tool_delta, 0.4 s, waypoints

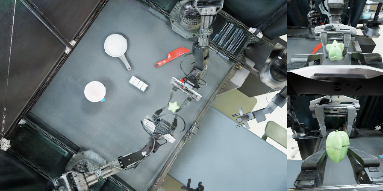R 130 1206 71, -57 6 -82, -82 0 57, 39. L 113 1176 48, 52 40 75, 83 -1 -56, 51. Camera 1417, 0 99 10, 100 0 0

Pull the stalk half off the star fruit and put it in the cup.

R500500500500500500461 L501497509501501501496
